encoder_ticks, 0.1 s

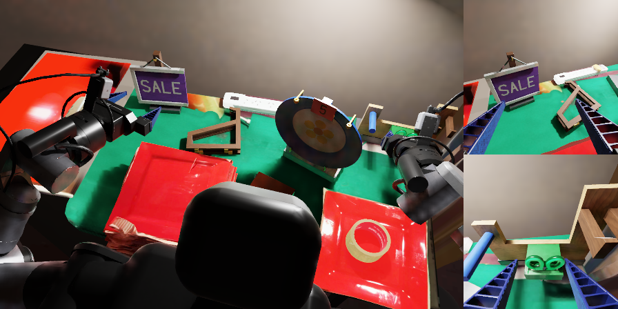R joints -46 -86 36 -112 -37 45 -25, 574 -347 110, 91 -1 -42, -2 -100 -2, 70. L joints 0 60 41 -137 69 62 74, 437 313 215, 92 -27 -28, -28 -96 2, 103. Camera -76 -40 843, 55 13 -83, 24 -97 0
1526,1072,2454,775,1631,2557,1760,70,2047,2731,2511,485,2832,2749,2884,103

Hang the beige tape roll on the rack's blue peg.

1527,1070,2454,771,1631,2559,1761,70,2047,2731,2511,485,2832,2749,2884,103
